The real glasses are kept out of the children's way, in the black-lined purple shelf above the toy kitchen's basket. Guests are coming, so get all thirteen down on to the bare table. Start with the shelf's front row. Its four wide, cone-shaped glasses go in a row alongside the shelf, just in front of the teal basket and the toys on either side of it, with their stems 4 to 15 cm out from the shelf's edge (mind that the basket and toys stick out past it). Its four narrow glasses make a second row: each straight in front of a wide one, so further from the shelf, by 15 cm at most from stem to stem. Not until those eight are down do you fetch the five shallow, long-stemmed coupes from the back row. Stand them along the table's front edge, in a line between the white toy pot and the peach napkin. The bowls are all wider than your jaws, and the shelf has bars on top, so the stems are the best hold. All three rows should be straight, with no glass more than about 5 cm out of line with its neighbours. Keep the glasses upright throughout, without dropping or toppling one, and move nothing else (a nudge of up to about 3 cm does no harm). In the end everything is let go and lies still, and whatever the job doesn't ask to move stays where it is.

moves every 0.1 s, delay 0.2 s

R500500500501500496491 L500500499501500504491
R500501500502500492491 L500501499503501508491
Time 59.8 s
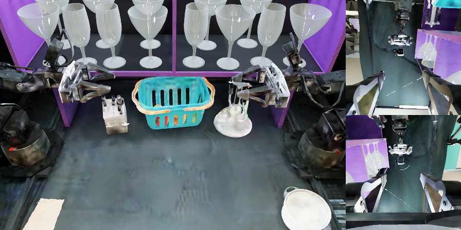C542 R540615409400499499501494400061 L459615412600498500500507600061

R500498500504499483495 L500497497505502517495
R500493499505499477500 L501494496508503524500
R500489506502503482500 L503488504505498520500
R500486512500508490500 L505484513502493513500
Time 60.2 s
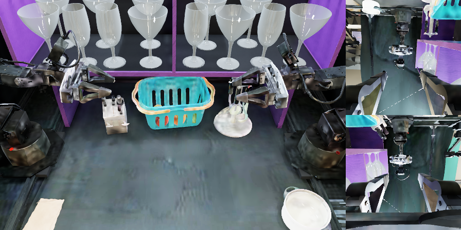C542 R540618409402520499500499400053 L459617412598519499500503600053

R498485519499512495500 L508482520501489508500
R498484521502513497500 L510481522502487506500
R498485526503517498500 L512483523502484504500
R498485527503519499500 L513484524502483503500
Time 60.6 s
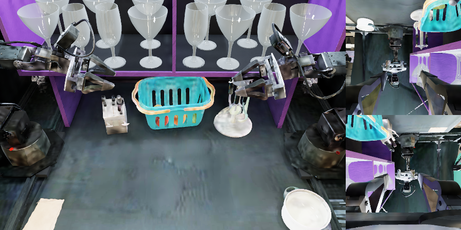C542 R540616415407533513485497401053 L461614419593535514484503599053

R499485530503522500500 L514486526503480501500
R501485533503525502500 L515487529503477500500
R503488534504527503500 L517490530504474499500
R503489534505528504500 L518491530505471497500
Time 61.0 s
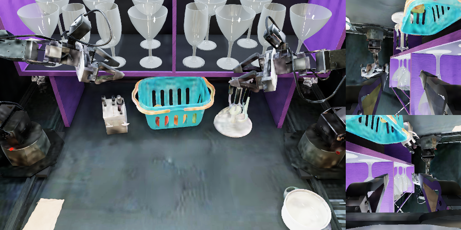C542 R540615424413536535462498408053 L465613427586538534462503593053

R504491531505527505500 L518494530507469496500
R505492530505526505500 L517495529507468495500
R505492525505523505500 L515494525508471495500
R505492522505522505500 L513494523507473495500
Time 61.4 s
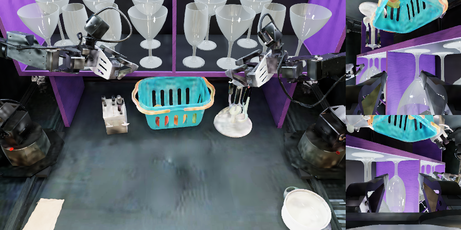C542 R542616436431531565431500427053 L472614438565534568428500569053

R504493518504518504500 L511494519507478495500
R504492515504515504500 L509494516506481495500
R502492512503512504500 L507493512505486496500
R502491511503510504500 L505492511504489496500
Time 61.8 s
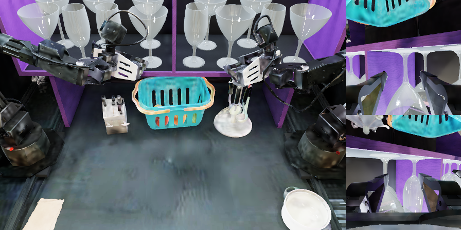C542 R543617441444527578419502442053 L476616443548527584413498550053

R502491508502506504500 L502491509502493497500
R501491505501503504500 L500490507501496497500
R500491504501502503500 L499489506501497497500
R501491504501502503500 L499489504501498497500
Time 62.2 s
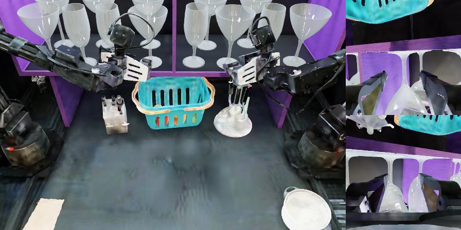C542 R543617442449525582415502447053 L478617445541525588410497543053

R501491504501502503500 L498490504501498497500
R501491504501502503500 L498489504501499497500
R501492503 L499491504500499497500
R500495501 L498493503
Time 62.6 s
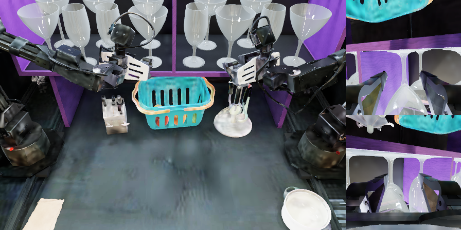C542 R544616443450524583415501448053 L478616445540524588409498542053

R501497501 L499495501
L499497500
hold
hold
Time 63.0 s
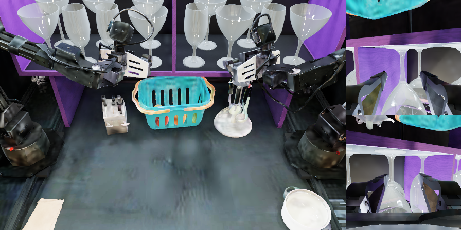C542 R544615443450523584414501449053 L477614446540523589409499541053

hold
hold
R501501504500504501500 L502502503501496500500
R502502509501508501500 L504504507502493500500
R503502517503513501500 L507506516503489500500
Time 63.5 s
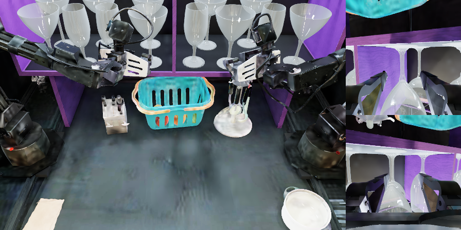C542 R544615444451523584414500450053 L477614446539523589408500540053

R503503523504516500500 L509506522503486500500
R501503526503513500500 L510505526503488501500
R498502527502509499500 L510505526502492501500
R496502522501505499500 L508503521501496501500
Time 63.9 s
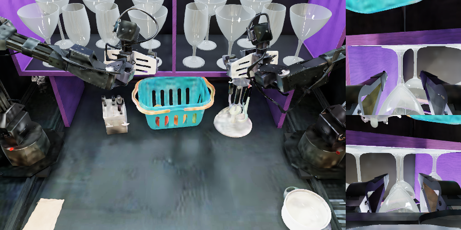C542 R545615452466519592406499466053 L480615454526519595404500526053

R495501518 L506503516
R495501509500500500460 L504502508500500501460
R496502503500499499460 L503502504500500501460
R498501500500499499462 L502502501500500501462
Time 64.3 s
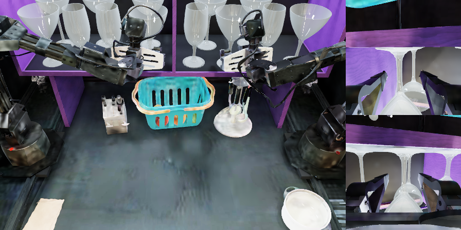C542 R544615458470518594405500469039 L482615459523519595403500524039

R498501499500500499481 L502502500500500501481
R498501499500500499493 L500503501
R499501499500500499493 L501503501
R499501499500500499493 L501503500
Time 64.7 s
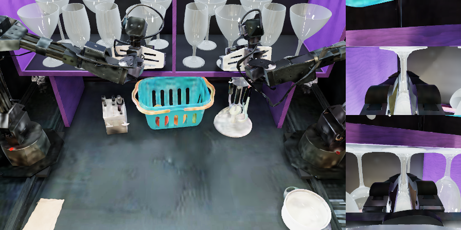C542 R544615458470518593405500469008 L482615459524519595403501524004

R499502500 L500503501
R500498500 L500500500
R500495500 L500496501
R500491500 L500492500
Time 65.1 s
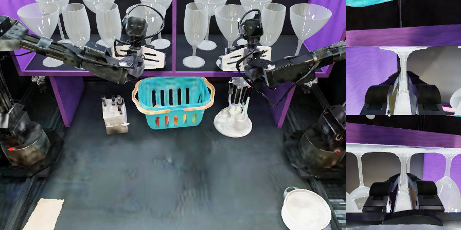C542 R544615458470519594405500469008 L482615459523519595403500524004

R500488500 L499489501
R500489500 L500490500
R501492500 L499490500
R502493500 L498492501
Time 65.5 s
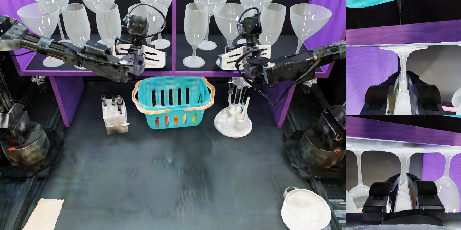C542 R543614458470519593405502469008 L483614459523520595403498524004

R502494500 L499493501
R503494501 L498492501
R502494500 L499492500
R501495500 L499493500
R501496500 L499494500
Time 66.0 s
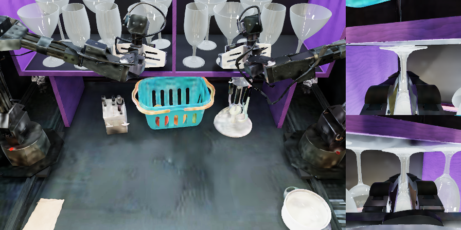C542 R543613458470519593405501469008 L483614459523520595403499524004

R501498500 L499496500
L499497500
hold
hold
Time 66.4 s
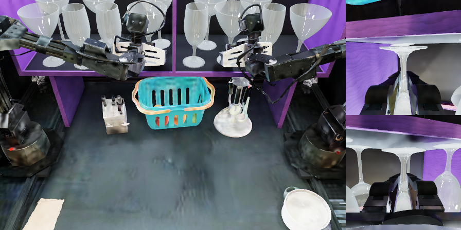C542 R544612458470519594405500469008 L482612459523520595403499524004

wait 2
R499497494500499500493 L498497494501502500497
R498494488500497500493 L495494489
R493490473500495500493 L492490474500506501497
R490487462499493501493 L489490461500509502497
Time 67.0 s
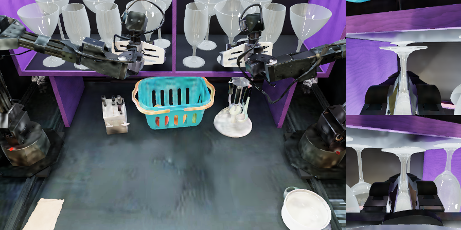C542 R543611455468518593405501468008 L481610458524519595403501524004

R483492450499490500493 L490495448500513502497
R479499444499489500493 L492501442500515502497
R475516445500489499493 L497516443500515503497
R473528448500489499493 L500527446500515503497
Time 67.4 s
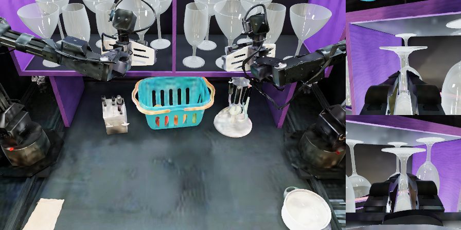C542 R539607441459518589409500459008 L478605443536518592407502536004

R471545455500489499493 L505547451500515502497
R471557459500489499493 L508561454500515502497
R474568467501489498493 L510573460501514503497
R478574474501489497493 L509580466502513504497
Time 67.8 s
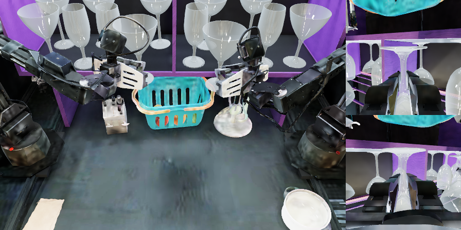C542 R528622423446518582416497445008 L480619424553519583416504554004

R483574482502491497493 L506580476503510505497
R487572488502492497493 L504579482503508505497
R491571492502493497493 L502577488502507504497
R493571495501494497493 L501576491502506504497
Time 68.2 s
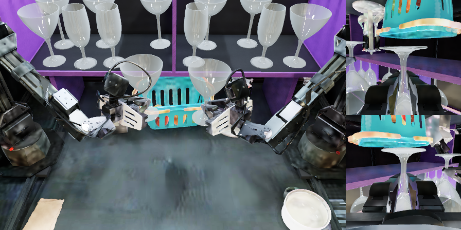C542 R520646416437518576423497437008 L483644416562519576422503563004

R496564499502496497493 L499569495502504504497
R499558502502498497493 L497563496503503504497
R503547504502500497493 L495552498503501504497
R505539505501501497493 L493544500503501504497
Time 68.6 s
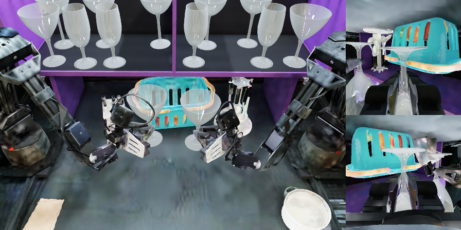C542 R517667413433518572427498432008 L485665414566519573425503567004

R506527506 L493532501502500503497
R505519506 L493524502502500503497
R504511505 L493516502
R505506506 L494512502
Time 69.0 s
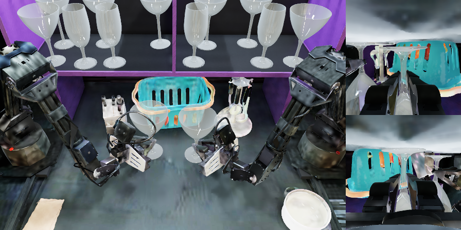C542 R517675413432519571427500431008 L485673414566520572426501567004

R505504506 L493509502
R505503506 L493508502
R503504505500502500540 L495507500501499501540
R501503504500502500540 L498506499501499501540
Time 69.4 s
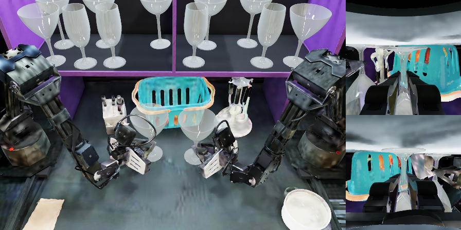C542 R517676413432519571428500431008 L485675414566520572426501568004

R502503504500503499535 L497506500501499502538
R504503505500503499515 L495507501501499502518
R506504506 L494507501501499502506
R506504505 L493508501501499503500
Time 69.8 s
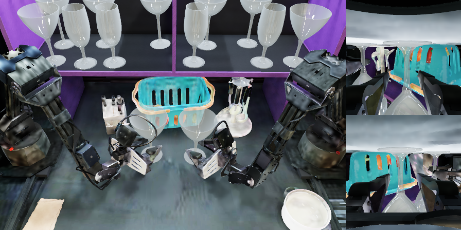C542 R516676412432518571428498431051 L486675413567519572426502568051

R506503506 L493507501
R506503506 L493508501501499502500
R505503505 L494506502
R504502504 L495504502
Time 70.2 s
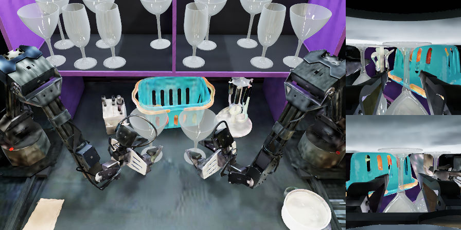C542 R516677413433519572427499432051 L485676413566519572426501567051

R504502503 L497503502
R503501502 L497502502
R503501501 L498501502
hold
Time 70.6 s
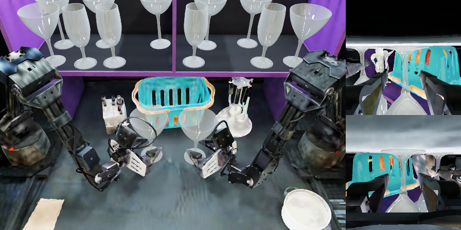C542 R517677414434519573426499433051 L485676413566519573426500567051

hold
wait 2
R505498495 L494499497
R509496490 L487497495500499501500
R521488480500502500500 L475490490500498501500
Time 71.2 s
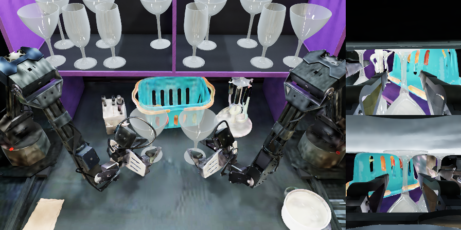C542 R518677414435519573425500433051 L484676414565520573425500567051

R531480473499503500500 L466483487499497500500
R541468477498505500500 L457473490499495500500
R547461485498507501500 L451467495499493500500
R548455499497509501500 L451460505498491500500
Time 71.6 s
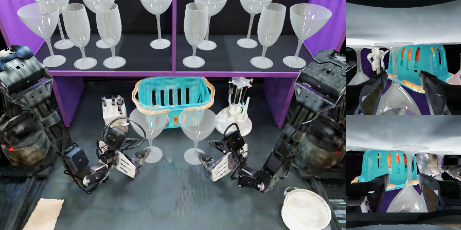C542 R528672408438519576423502436051 L473672410563520575423499564051

R547453508497510500500 L454456511498490501500
R544449518497511500500 L457450519498489501500
R543446523498512500500 L459447523498488501500
R541442530498513500500 L460443529498488500500
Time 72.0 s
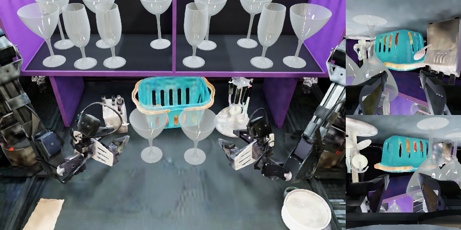C542 R544656410448521582416501446051 L457657412554521582417500555051

R541440535497513501500 L460440532498487501500
R537444538497512501500 L464443534498488501500
R535448541498512501500 L467447535498488500500
R529457542499511501500 L473455536499490500500
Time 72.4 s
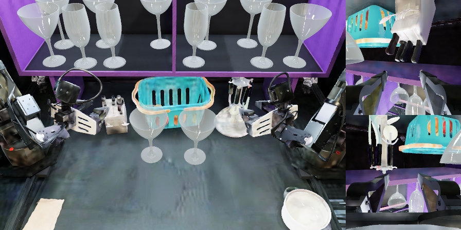C542 R559635422461523589409501459051 L443636423541523588410499543051

R525463542499509501500 L477459534499491499500
R518473538499507501500 L484468532499493499500
R513480535500505502500 L488475530499494498500
R507488528500503502500 L494483525499496499500
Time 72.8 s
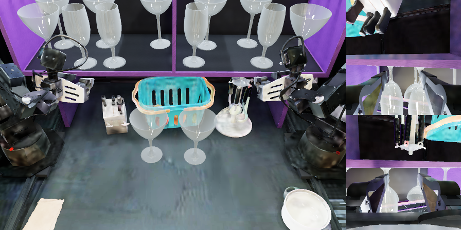C542 R570621439474525593404501472051 L432622437530525592405498531051

R503492522 L497488520
R498495512 L502492511
R496497504 L504494504
R495498500 L504496500
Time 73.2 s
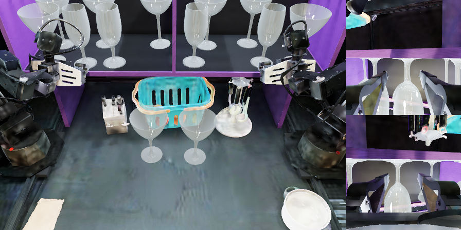C542 R572619446476526594403499476051 L430619443528526592404500528051

R495498499 L504496500
R494497499 L504496499
R494497499 L505497499
R495498499 L504497499
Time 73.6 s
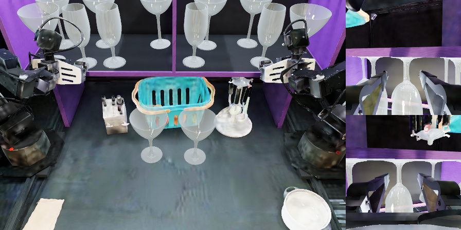C542 R572619446476526594403499475051 L430619443528526592404500529051

R497498499 L503497500
R498498499 L502498500
hold
hold
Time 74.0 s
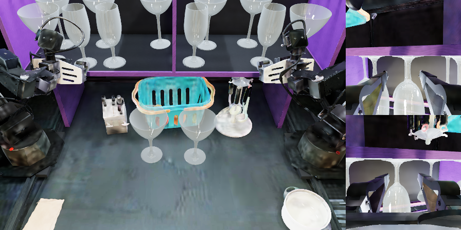C542 R571619446475525593403500474051 L431619443528525593404500529051

hold
hold
hold
hold
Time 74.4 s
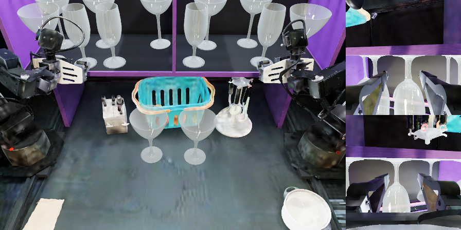C542 R571619446475525593403499474051 L431619443528525593404500529051

hold
R502500510500501500500 L498500510500498500500
R504499520 L497499520
R505500530 L498500529
R504503534501501499500 L499502534
R502504529 L501504529
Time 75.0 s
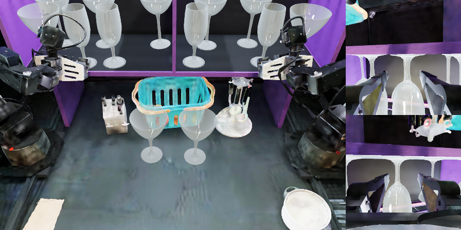C542 R571618453476525594403499475051 L431618450526526593404500527051

R501505523 L501504522
R500505512500499499460 L501504511501501500460
R501504505500499499460 L500504504500501500460
R501504500500499499463 L500504500500501501462
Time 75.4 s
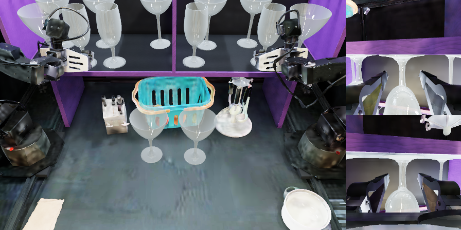C542 R571618460477525594403499476038 L431618457526526593404501527039

R501504500500500499482 L499503500500500501482
R501504500500500499494 L498503500
R501505500500499498494 L499503500
R501505500500500499494 L499503500
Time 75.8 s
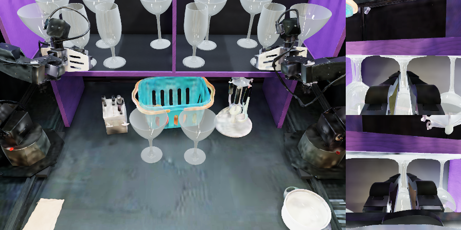C542 R571618460476524594403499476008 L431618457526526593404501527004

R502501500 L499500500
R501497500 L499497500
R501494500 L499493500
R501490500 L500490500
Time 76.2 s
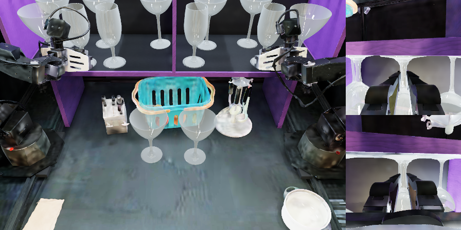C542 R571618460476524594403499475008 L431618457526525593404500527004

R501491500 L500490500
R500492500 L501491500
R499492500 L501492500
R499492500 L501492500
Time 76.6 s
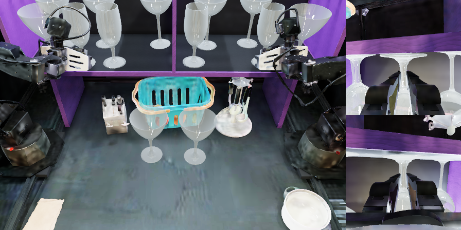C542 R572618460477525594403502476008 L431618457525526593404497527004

R499492500 L502492500500500497497
R499492500 L502492500
R499493500 L501494500
R499495500 L500496500
R499497500 L500498500
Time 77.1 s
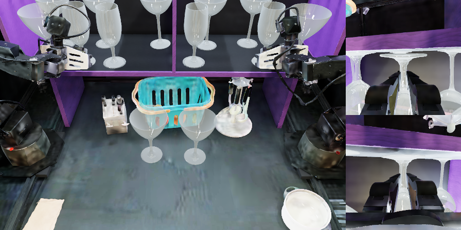C542 R572617460477525594403500476008 L431616457526526593404499527004

R499498500
hold
hold
hold
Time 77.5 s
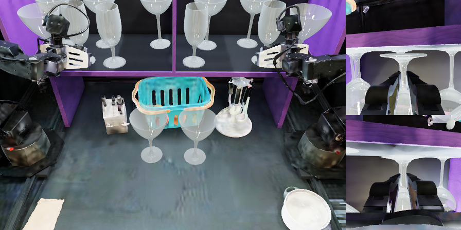C542 R572616460477525594403500476008 L431616457526526593404499527004

R496496495500499500494 L502497493500501500497
R493493489500498500494 L503494487500502500497
R485489476500496499494 L506489472500504500497
R479488465499495499494 L509488461499506500497
R474492453499493499494 L515493448499508500497
R473497446499493500494 L518498441500508501497
